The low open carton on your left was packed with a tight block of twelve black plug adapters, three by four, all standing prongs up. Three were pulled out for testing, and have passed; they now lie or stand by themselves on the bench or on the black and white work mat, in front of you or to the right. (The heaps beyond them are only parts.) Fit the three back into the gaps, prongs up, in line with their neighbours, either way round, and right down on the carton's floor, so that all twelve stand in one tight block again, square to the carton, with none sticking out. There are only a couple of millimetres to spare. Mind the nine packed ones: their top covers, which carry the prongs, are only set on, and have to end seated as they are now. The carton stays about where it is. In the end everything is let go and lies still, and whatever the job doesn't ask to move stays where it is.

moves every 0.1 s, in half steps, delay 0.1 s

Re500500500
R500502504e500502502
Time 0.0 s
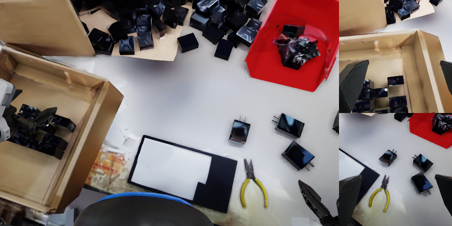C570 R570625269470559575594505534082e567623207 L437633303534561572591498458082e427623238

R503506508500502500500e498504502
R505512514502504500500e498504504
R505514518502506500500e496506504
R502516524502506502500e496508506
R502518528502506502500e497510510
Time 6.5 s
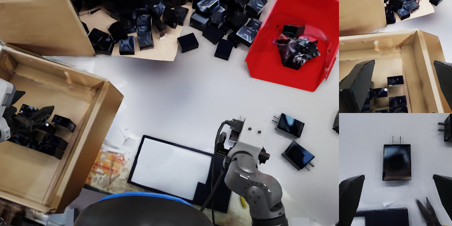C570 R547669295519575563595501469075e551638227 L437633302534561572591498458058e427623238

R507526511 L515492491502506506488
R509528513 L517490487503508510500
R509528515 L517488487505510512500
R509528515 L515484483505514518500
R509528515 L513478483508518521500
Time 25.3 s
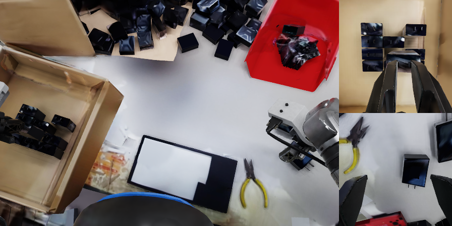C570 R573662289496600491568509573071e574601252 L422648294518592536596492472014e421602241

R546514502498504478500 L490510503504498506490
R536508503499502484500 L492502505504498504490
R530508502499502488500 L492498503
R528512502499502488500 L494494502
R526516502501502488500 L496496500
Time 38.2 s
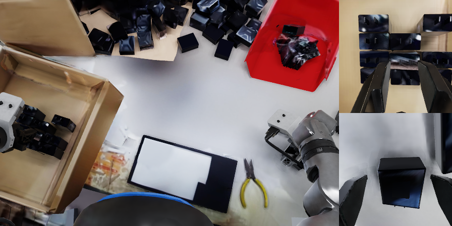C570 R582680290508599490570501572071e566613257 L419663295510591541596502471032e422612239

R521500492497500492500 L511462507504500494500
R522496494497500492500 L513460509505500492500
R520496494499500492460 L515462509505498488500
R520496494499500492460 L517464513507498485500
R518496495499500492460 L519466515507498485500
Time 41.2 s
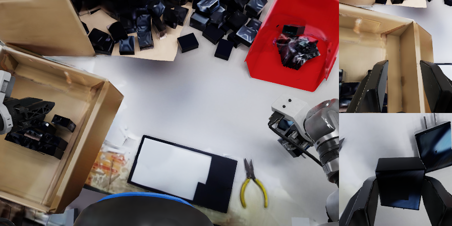C570 R575667296494600501571504570042e571606254 L438642305548565558588462470036e423613241

R489478517509504511490 L523484508507502483500
R493480517509504507490 L519486509507500485500
R495482512507504507490 L521482510509500483500
R493480517509504509490 L523482512509502483500
R489476519511504513490 L527480512511502481500
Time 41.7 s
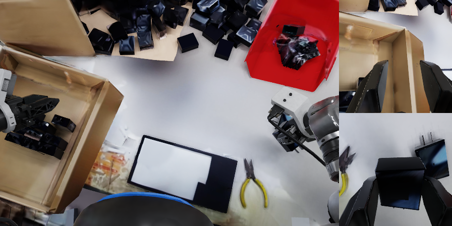C570 R571664299484599506572507569042e572605254 L441641307554559561584456469036e424615242

R485476519511502513490 L527478512510502479500
R487476519511504513490 L529478512510502479500
R485478517509504515490 L527480512510502479500
R487478517509504515490 L527478512512502479500
R487480517509504515490 L527478512512502479500
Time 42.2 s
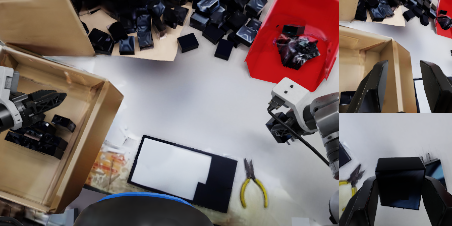C570 R567660302473596513572511569042e572604254 L445639309560549563578448466036e425617242

R487480517509504515490 L527478512510504479500
R487480517509504515490 L527478512510504479500
R485480515509504517490 L529478512510504477500
R483482515509504517490 L531480510510504477500
R481480518509504517490 L529478510512502477500
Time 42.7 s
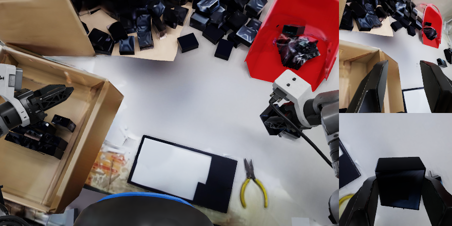C570 R561655306460589520571516569042e572604254 L451636311567535566569439462036e428621244

R481480518509504517490 L529476510512504477500
R483480517510504519490 L529476510512504477500
R483480517510502519490 L529478510512504479500
R483480517508502519490 L531478510512504477500
R483480517508504519490 L529476510512504477500
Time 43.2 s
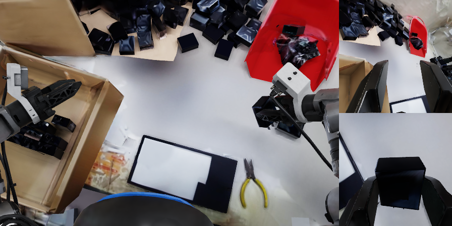C570 R556652310447581526568522569042e571605254 L456634314571521567560432457036e431625245

R483478517508504519490 L529476510512504477500
R482476520510504519490 L529478510512504477500
R481478518508504519490 L529478510512506477500
R479476518510502521490 L529478508512506477500
R481478516508502521490 L531480508510506477500
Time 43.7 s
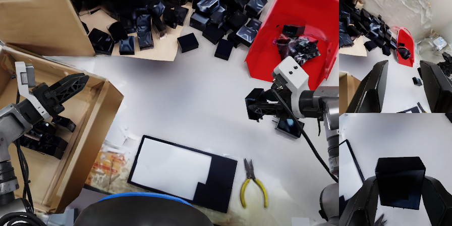C570 R551648313437571531566529570042e570607255 L460631316574507567550427453036e434628246

R481476518508502521490 L533480507510506477500
R481478516508504519490 L533478507512506477500
R479474518508504521490 L533478507512506477500
R479474518510504521490 L531480508512506477500
R479478516508504521490 L531480508512506477500
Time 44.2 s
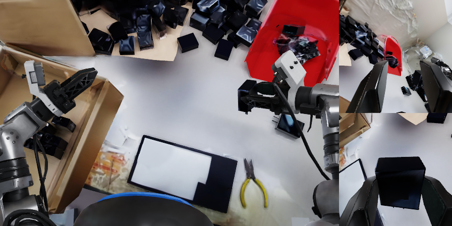C570 R545644316425556535561537571042e569609256 L466629318575490566536424447036e438631248

R481476516508502521490 L531480506510506477500
R481478516506502522490 L533482505510506477500
R481478516506504522490 L533480505512506477500
R479472516508504523490 L533480505512506477500
R477472516506504524490 L533482505512506479500
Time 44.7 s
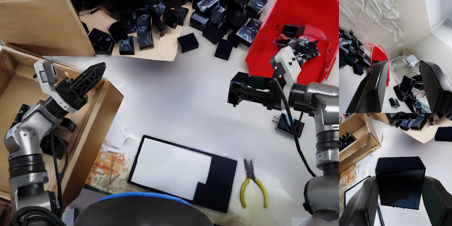C570 R539640319417541539555544571042e566611257 L471627320573474564523422442036e443633250

R479478516506504524490 L533484507510506479500
R479478514506502522490 L533484507510506479500
R479474514506502524490 L533484505510508479500
R479472514506502524490 L533484505510508479500
R479472514506504524490 L535486505511506481500
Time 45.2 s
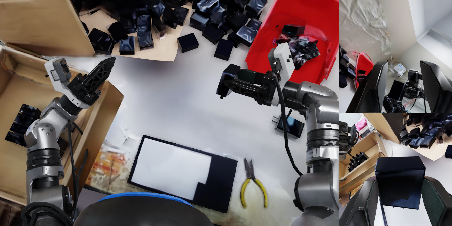C570 R534636322412524541548551572042e564613259 L476625322568458560509423437036e448634254

R479472516506504522490 L534486503511506481500
R477472516506504522490 L534486503511506481500
R485484509503502514490 L526486502507506487500
R485480509505502516490 L524488502505506492500
R483478511503504518490 L524486500507506491500
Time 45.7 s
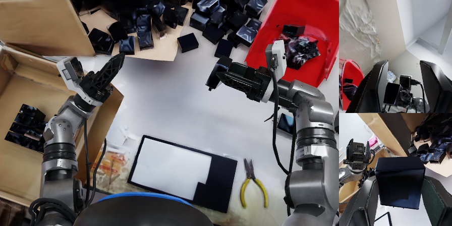C570 R529632324410508544541556572042e561615260 L480624324563448558499425433036e453634257

R477474512504504522490 L528486502509506489500
R483478509503504518490 L526488500507506491500
R483480507503502516490 L522488500505506494500
R481480508503502516490 L522488498505506494500
R479480508503502516490 L524486498505506494500
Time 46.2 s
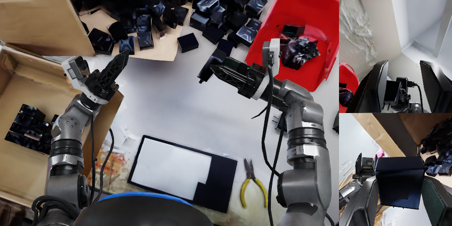C570 R525628326412495546534560572042e558617261 L482623325560443556494427432036e455633259

R483480507503502514490 L524488498506506496500
R485482507503502512490 L522486498508506495500
R484484505503500510490 L522486498506506496500
R488488503503500508490 L520488498506506498500
R488488503502500506490 L520486498506506500500
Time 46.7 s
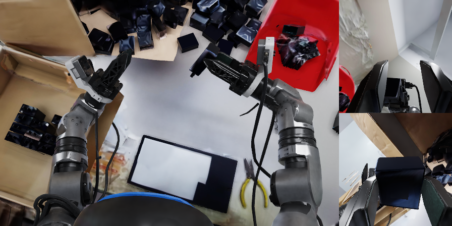C570 R522625327414485548529563572042e556619261 L483623325558440555491428431036e456632260

R488488505502500506490 L518488499504506500500
R486488503502500506490 L518488497504506500500
R488488503502500506490 L520486496504506500500
R490486503502500506490 L520486498504506500500
R488488503502500504490 L520486498506506500500
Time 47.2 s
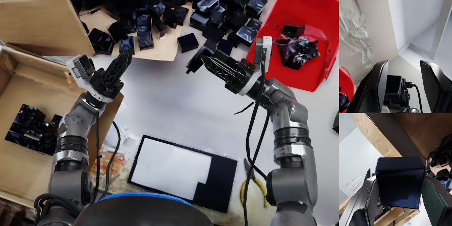C570 R520624328415480549527564572042e554619261 L483622325558440555491428431036e457632260

R488488503502500504490 L520488498504506500500
R488488501 L518488497504506500500
R488490501502500504490 L520488496504506500500
R488490499502498504490 L520488496504506500500
R488490501502498506490 L520488496504506500500
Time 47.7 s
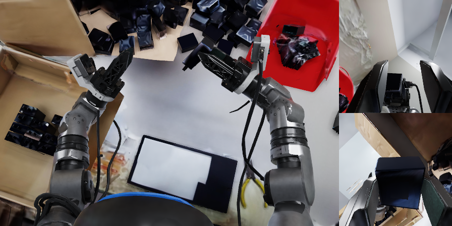C570 R518623329417477550525565572042e554620261 L484622326557439555490428431036e457632261

R490490501 L520488496506506500500
R490490501502500504490 L520486496506506500500
R490488503 L518486497506506500500
R488486501504500504490 L518486497504506500500
R488490501502498504490 L520486496504504500500
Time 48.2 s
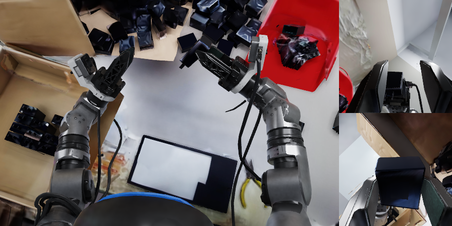C570 R517622329418474551524566571042e553621262 L484622326557439555490429431036e457632261

R490488499 L520486496504504500500
R492494499 L518488497504506500500
R494494498 L514490497504506500500
R494494498 L514490497504506500500
R494494498 L514488497506506500500
